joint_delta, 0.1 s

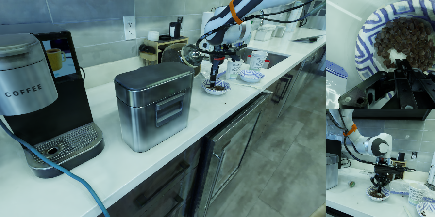R joints 6 35 -11 -95 8 129 -51, 680 -37 31, -2 -1 -100, -68 73 0, 7. Camera 85 572 401, 74 -40 -54, -47 -88 2

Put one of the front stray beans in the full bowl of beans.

R500500501499500500500496
